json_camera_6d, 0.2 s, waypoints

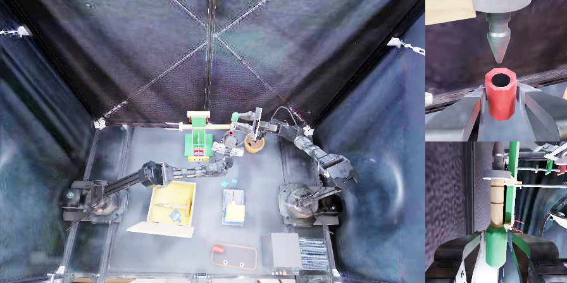R 105 -98 1102, -97 -20 15, -24 89 -39, 28. L 91 -33 1241, 18 -76 62, 98 20 -4, 23. Camera 1229, 5 -42 -91
{"right": {"position": [0.105, -0.098, 1.102], "rotation": [0.054, 0.411, 0.910, -0.243, 0.890, -0.387], "gripper": 0.028}, "left": {"position": [0.091, -0.033, 1.241], "rotation": [0.093, -0.618, -0.781, 0.979, 0.201, -0.043], "gripper": 0.023}}

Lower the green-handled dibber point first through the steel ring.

{"right": {"position": [0.105, -0.092, 1.117], "rotation": [0.055, 0.414, 0.909, -0.245, 0.888, -0.389], "gripper": 0.000}, "left": {"position": [0.090, -0.023, 1.260], "rotation": [0.113, -0.620, -0.777, 0.977, 0.211, -0.026], "gripper": 0.000}}
